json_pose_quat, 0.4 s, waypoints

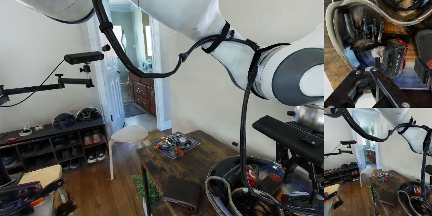R 689 -243 73, 0 1 -100, 24 97 1, 56. Camera 299 -366 389, 39 86 -33, 90 -43 -6
{"arm": {"position": [0.689, -0.243, 0.073], "rotation": [0.000, 0.120, 0.993, 0.003], "gripper": 0.056}}

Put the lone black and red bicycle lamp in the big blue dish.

{"arm": {"position": [0.663, -0.238, 0.134], "rotation": [-0.005, 0.120, 0.993, 0.002], "gripper": 0.088}}
